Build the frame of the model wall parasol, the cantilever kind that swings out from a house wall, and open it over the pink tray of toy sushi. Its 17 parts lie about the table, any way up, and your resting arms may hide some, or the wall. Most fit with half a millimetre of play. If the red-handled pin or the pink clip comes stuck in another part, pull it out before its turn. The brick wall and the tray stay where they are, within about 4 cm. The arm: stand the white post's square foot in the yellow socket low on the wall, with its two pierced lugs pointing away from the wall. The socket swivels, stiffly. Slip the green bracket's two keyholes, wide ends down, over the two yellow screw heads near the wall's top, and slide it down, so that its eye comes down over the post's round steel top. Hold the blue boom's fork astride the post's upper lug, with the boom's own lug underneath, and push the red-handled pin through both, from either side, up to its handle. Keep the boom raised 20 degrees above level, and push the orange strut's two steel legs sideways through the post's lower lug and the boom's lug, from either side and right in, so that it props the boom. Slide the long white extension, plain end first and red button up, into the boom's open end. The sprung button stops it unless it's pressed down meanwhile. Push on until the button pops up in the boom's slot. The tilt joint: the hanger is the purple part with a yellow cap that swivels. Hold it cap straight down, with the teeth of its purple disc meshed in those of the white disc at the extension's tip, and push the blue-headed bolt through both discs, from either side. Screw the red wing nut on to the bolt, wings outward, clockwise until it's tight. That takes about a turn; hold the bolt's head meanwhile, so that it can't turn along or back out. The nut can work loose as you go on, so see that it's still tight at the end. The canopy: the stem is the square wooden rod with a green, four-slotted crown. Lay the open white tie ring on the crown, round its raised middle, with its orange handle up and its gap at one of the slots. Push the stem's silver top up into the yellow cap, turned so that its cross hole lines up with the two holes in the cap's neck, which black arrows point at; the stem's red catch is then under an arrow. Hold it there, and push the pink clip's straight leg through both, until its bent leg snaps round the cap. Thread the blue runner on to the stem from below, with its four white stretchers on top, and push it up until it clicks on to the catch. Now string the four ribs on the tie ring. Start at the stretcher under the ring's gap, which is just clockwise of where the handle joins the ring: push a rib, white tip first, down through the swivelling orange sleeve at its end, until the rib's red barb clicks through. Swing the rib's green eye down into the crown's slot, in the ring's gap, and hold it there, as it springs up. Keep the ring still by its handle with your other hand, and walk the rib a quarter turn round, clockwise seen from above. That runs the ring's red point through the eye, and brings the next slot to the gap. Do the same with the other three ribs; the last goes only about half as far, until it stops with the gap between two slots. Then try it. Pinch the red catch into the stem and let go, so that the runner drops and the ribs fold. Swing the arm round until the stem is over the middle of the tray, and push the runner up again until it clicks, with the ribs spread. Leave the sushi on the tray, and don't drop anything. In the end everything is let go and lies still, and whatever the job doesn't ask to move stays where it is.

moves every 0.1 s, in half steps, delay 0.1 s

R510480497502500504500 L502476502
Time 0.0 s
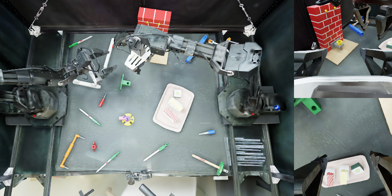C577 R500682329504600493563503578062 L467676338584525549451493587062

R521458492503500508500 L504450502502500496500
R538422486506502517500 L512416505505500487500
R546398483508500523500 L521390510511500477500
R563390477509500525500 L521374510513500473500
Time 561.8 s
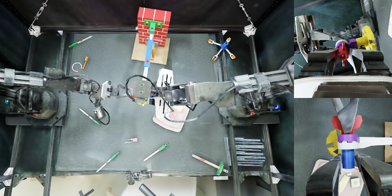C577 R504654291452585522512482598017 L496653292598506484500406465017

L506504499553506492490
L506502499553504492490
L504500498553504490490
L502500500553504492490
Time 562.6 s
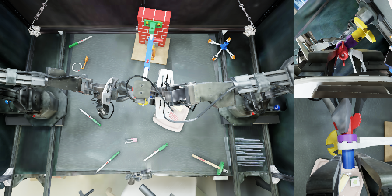C577 R504655291452585522512481598017 L497654292598506483493427432017

hold
L500500500523502496490
L500500500541504494490
L498500500551504491490
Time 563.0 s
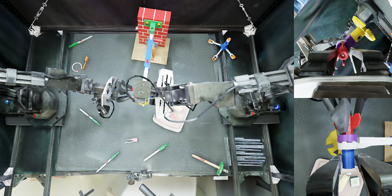C577 R504655291452585522512481598017 L497654291598507483492434425017

L500500500500500500490
L500500500500500500490
hold
L500500500506500499490
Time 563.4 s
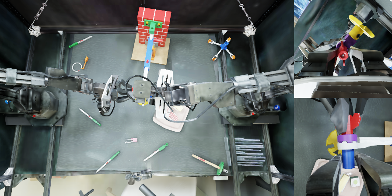C577 R504655291452585522512481598017 L497654291598507483491439421017

hold
hold
L500500502504500498521
L500500500504500500521
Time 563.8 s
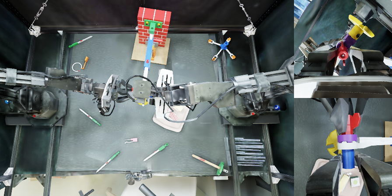C577 R504655291452585522512481598017 L497654291598507483491440421019

L500500500502500500517
hold
L500496498
L500496498
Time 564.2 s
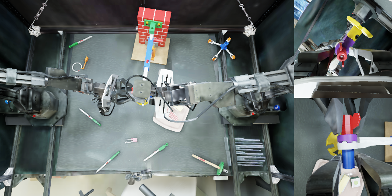C577 R504655291452585522512482598017 L497654292598507484491440420036

L500494498
L500496498
L500496498
L498496498
L500496498
L500496498
L500496498
L500496498
L500496498
L500496498
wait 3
L500496498
hold
R500498500500500500519
R500498500500500498519
R500498500500502500516
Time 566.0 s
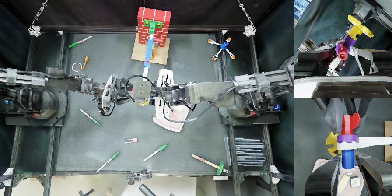C577 R505655291453585522512481597033 L497654291598507484491440420036

hold
hold
hold
hold
hold
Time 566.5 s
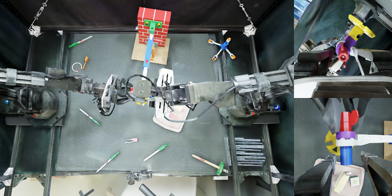C577 R505654291453585523513481597035 L497654291598507484491440420036

hold
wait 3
R513480495 L479496504502500498500
R525456489 L459496510
R537450472496496498500 L436494513
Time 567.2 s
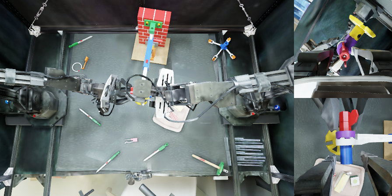C577 R506652291453585523513481597035 L494653290598506482489441420036

R545456459492494497500 L423496522
R534474463492494495500 L439498522
R531504459489494493500 L458510534503492506500
R530530449485492488500 L469520545505486511500
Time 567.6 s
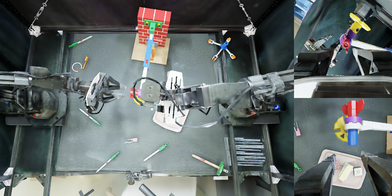C577 R511647284454587517510486598035 L483652293598506483490442419036

R532548441481490486500 L470526559505480513500
R537554438480490484500 L479530566504478515500
R539556438480490484500 L488534571504474519500
R541554440480490484500 L494536572504474519500
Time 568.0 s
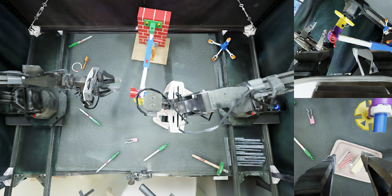C577 R516655274461592505505497600035 L480656303599514495503445417036

R543552438480492484500 L492534574506474519500
R545552440480492482500 L492532576504474519500
R547552441480492482500 L492530578504474521500
R548552443480494482500 L490528573504474519500
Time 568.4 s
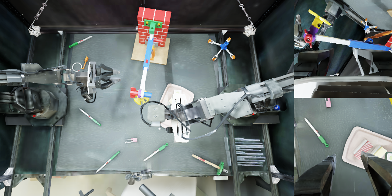C577 R523663264470595492501509600035 L478661314597524509521449417036

R552552443480496482500 L488530573504474521500
R555552441480494482500 L486530573502474520500
R556546444480496482500 L482532573502474520500
R558548444478498480500 L478530572500476520500
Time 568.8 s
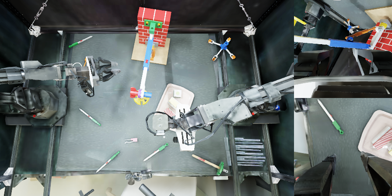C577 R531671254480596480501521598035 L476666324591535523538455419036

R560546446478498480500 L477530568500476520500
R564544446478500478500 L473530567500476522495
R566542447478500478500 L471532563498476522495
R566540451480500478500 L467532563498476522500
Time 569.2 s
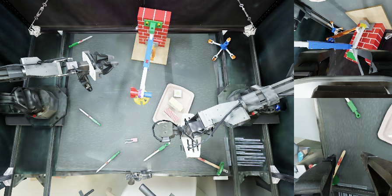C577 R540678245490594468505533594035 L471672334582546534553461425032

R567540453480502478500 L465532561498476522500
R572540451480504476500 L462532558495476524500
R569538455480504476500 L462532554493476523500
R571538457480506476500 L458532552495476524500
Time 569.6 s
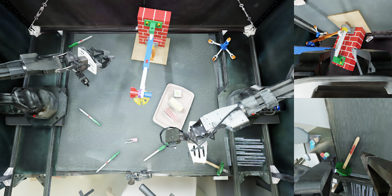C577 R551683236501590457512542590035 L465677343571557541566466433032

R573538459481508474500 L454534549497476528500
R566534465484506476500 L457528544501482526500
R568536467485508474500 L451530543499484528500
R574540468485510472500 L443532544493482527500
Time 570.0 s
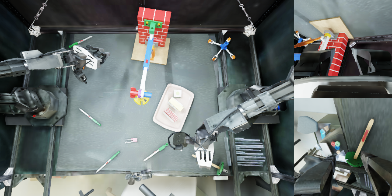C577 R561688230509585448524549584035 L458683349557567547577475442032

R567538473487510474500 L450528539491482523500
R567544477489512475500 L446530532487480525500
R569552477489514473500 L440532530485480527500
R558546484492510477500 L449526525489484523500
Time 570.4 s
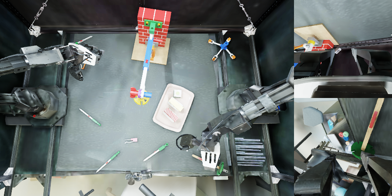C577 R571694225515578440538552577035 L448689354541578547586484452032

R541556488498506484500 L442528520486482523500
R531570491501502490500 L434532517481482528500
R523556494501500492500 L422538514477480532500
R520532500501500494500 L421538510473480531500
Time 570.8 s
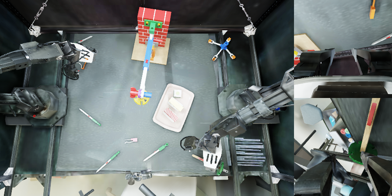C577 R575702222517577438542551575035 L438695356524588541592493461032

R515516506 L445524504482486520500
R515512506 L453522503482488516500
R517512506 L456524499482490516500
R515512506502496496500 L452526499482488516500
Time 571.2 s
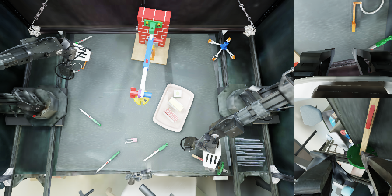C577 R575703222517576438543551574035 L429699355512594532595499468032

R515512508 L468516503489492513500
R517512506503496494500 L479518506493494507500
R513510505 L485522508497496506500
R514510503 L487522509
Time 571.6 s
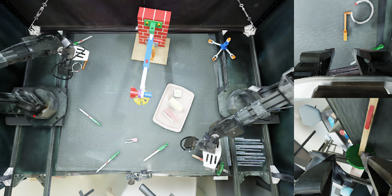C577 R575703222517577438543551575035 L426702355507596527596501472032

R514508503 L485522506
R512508503 L482524502496496504500
R512508503 L482524502496494504500
R512506503 L482524502496496504500
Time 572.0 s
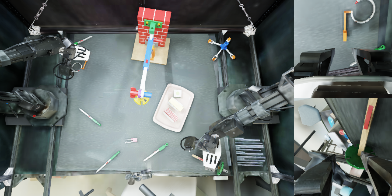C577 R575703222518577439543550575035 L426705356507596528596501472032

R514508503 L482522502497496506500
R512506503 L484516500
R510506503 L486512499
R512506503 L486510499
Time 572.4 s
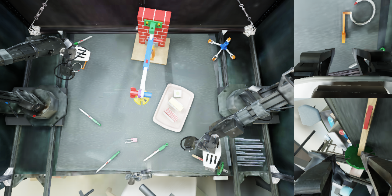C577 R575703222518577439543550575035 L425707356506596527596502474032

R512506503 L488508499
R512508503 L488508497
R512506503 L488508497
R512506503 L488506499
R512506503 L488508499
R512508503 L488508497
R512508503 L488508497
R512506503 L488506499
R512506503 L488506499
R512506503 L488506497
R512506503 L488506499
R512506503 L488506499
R510508503 L488508499
R510506503 L488506499
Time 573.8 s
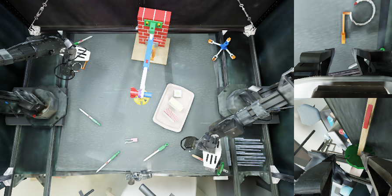C577 R576703222518577439543550575035 L425707356506596527596502474032

R508506503 L488506499
R508504503 L488506499
R508506503 L488506499
R508506503 L488506499
R508504503 L488506499
R508504503 L490504499
R508504503 L492504499
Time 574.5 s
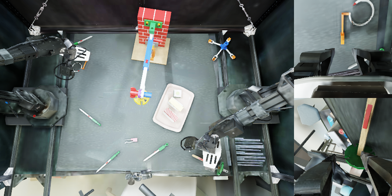C577 R576703222518577439543550575035 L425707356505596527596503474032

R508504503 L494502499
R508504503 L492510499
R508504503 L490516501
R508504503 L492514501
R508504503 L490516501498498500500
R508504503 L490518501496498502500
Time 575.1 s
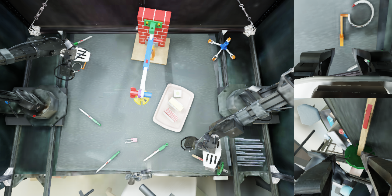C577 R576703222518577439543550575035 L424709356505596527596503474032

R508504503 L490518499
R508504503 L490518497
R504502502 L490518499
R504502500 L490516499498498502500
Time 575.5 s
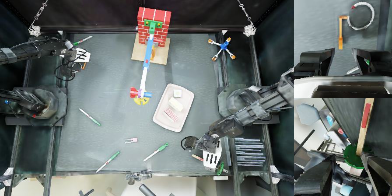C577 R576704223519577439544549575035 L423712356504597525597502474032

R504502500 L490516499
L490518499
L490516501498498502500
R504502502 L490518501
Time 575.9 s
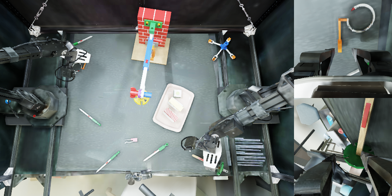C577 R576704222519577439544549575035 L423714356504597525597502474032

L492520499
L494520499
L494512501
L494514501
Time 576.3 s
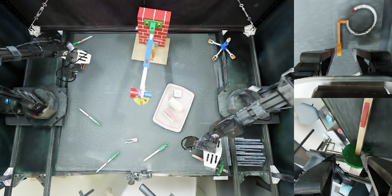C577 R577704223519577439543549576035 L423717356504597524597502475032

L494516499
L494518501
L494512499
L492508499
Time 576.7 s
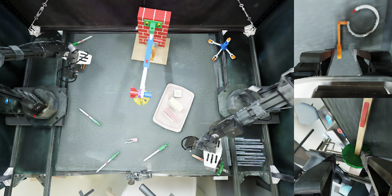C577 R577704223520577439543549576035 L423719357504597524597502474032

L492506499
L492504499500498502468
L492504497498498502468
L494502497500498502481
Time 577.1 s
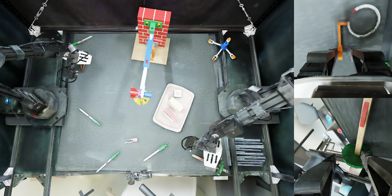C577 R577704223520577439543549576035 L423719357504597525597503475007

L494502499500498500493
L494502499498500500493
L496502498498500502493
L494502499
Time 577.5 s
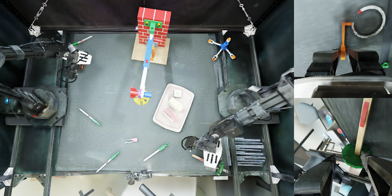C577 R577704223520577439543549576035 L422719357504597524597502475007

L496502500
hold
hold
L498474502502500500493
L498450502
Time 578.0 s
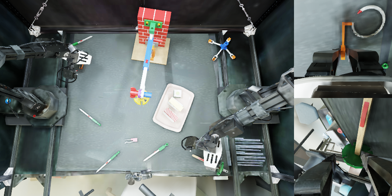C577 R577704223520577439543549576035 L422719356503597524597503476007

L521426496502506498493
L543414489502512498493
L563432473502520498493
L576454464502526498493
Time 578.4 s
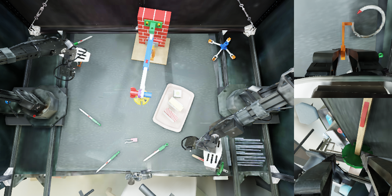C577 R577704223520577439543549576035 L426707354503597524596504471007

L579470460500526498493
L559476474500518498493
L554480470500518498493
L558480462502520496493
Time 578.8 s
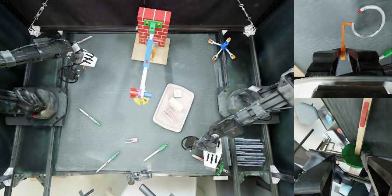C577 R577704223520577439543549576035 L435704348506597523592504460007

L572480449502526496493
L556482464502518496493
L551482459500518498493
L553484453500520498493
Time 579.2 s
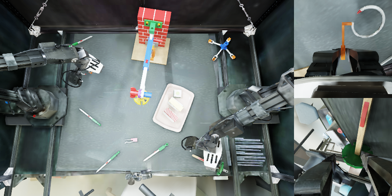C577 R577704223520577439543549576035 L445702340510597522586503449007

L563482440500524498493
L549486455500518498493
L545486453500516498493
L546486447500518498493
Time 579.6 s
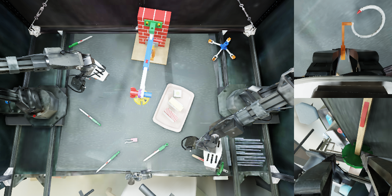C577 R577704223520577439543549576035 L452700332513597521580503440007

L554484431500524498493
L544486450500518498493
L540486448500518498493
L541484440500518498493
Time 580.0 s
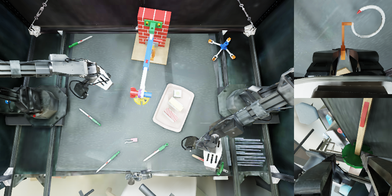C577 R577704223520577439543549576035 L459699322515597519572503431007

L546484424500524498493
L534488443500518498493
L532486445500516496493
L535484437500518496493
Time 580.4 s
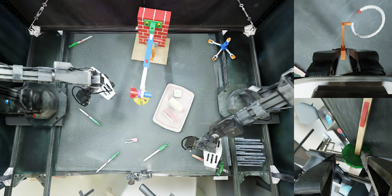C577 R577704223520577439543549576035 L464698312517597517564502424007

L541484422500522498493
L532488441500518498493
L530486443500518498493
L531486435500518498493
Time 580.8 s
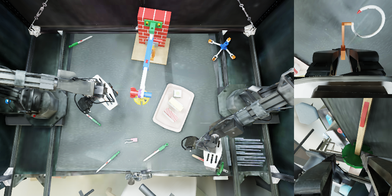C577 R577704223520577439543549576035 L469697301519597515556502417007

L537484417500524496493
L529486437500518496493
L529486439500516498493
L531486435498518498493
